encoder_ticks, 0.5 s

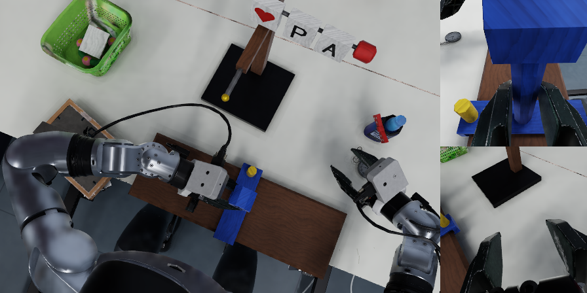R joints -38 -78 47 23 63 -15 56, 322 -201 107, 46 78 -43, 87 -50 3, 45. L joints -55 59 -59 -34 -59 22 -20, 188 -51 110, -2 -92 -38, -100 2 1, 20. Camera 133 -37 833, 18 7 -98, 37 -93 0
1610,1155,2580,2307,2762,1872,2682,45,1427,2720,1374,1659,1378,2297,1822,20

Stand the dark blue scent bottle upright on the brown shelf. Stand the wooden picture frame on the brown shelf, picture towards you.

1628,1123,2557,2307,2828,1917,2593,45,1382,2828,1453,1820,1321,2227,1567,0
